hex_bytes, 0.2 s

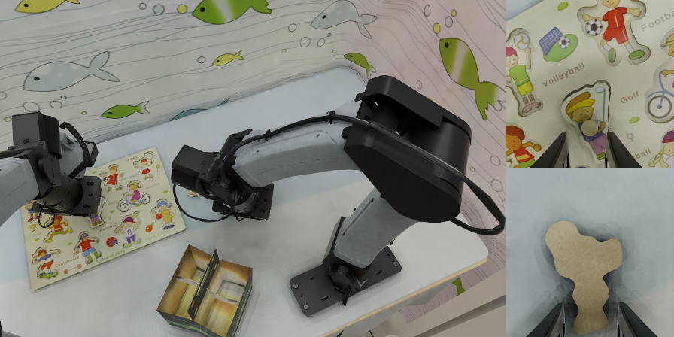R -6 683 349, 11 94 34, 98 -5 -18, 35. L -316 656 336, -5 95 30, 100 6 -1, 25. Camera 709, 0 85 53, 100 0 0

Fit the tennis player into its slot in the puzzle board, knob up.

7FC7FC7FE800800800A778007FF801802807800BC1
